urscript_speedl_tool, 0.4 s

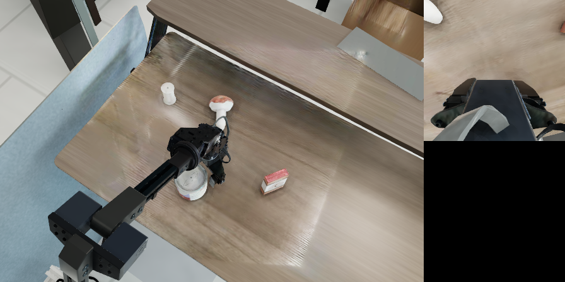R -10 729 288, -1 100 0, 59 1 -81, 49. Camera 765, 0 90 44, 100 0 0

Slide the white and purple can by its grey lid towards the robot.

speedl(in_tool([-0.029, -0.001, 0.000, 0.00, -0.01, -0.03]), a=5)
rq_move(1)
